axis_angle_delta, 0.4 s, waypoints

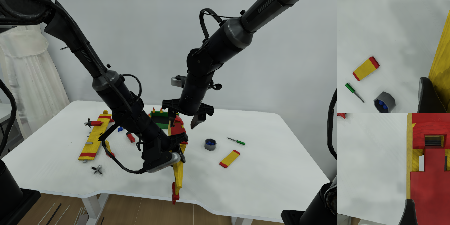R 272 -51 199, 27 20 -94, 14 -98 -17, 59. L 196 -43 114, 13 -54 -83, -6 83 -55, 30. Camera -175 -57 511, 85 9 -52, 11 -99 0

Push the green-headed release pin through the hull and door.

right position: 0.4 -1.2 0.2; rotation: -0.15 0.49 -0.86 2.4; gripper: 2.6
left position: 0.9 -0.6 0.0; rotation: -1.00 -0.01 -0.04 1.6; gripper: 0.0
